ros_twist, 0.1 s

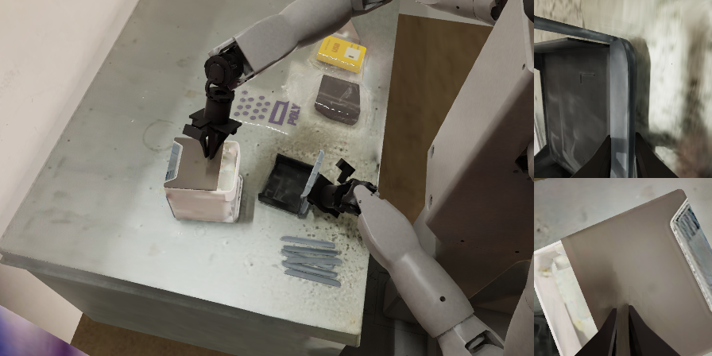R 617 -29 188, 12 48 -87, 97 -26 -2, 9. L 369 -66 17, 53 -36 -77, -79 13 -60, 18. Camera 352 528 1058, 12 -51 -85, -98 -22 0

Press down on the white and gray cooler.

right_twist: {linear: {x: 0.026, y: -0.121, z: 0.050}, angular: {x: -0.02, y: -0.08, z: -0.06}}
right_gripper: {position: 0.010}
left_twist: {linear: {x: -0.021, y: -0.013, z: 0.000}, angular: {x: 0.02, y: -0.02, z: -0.29}}
left_gripper: {position: 0.000}
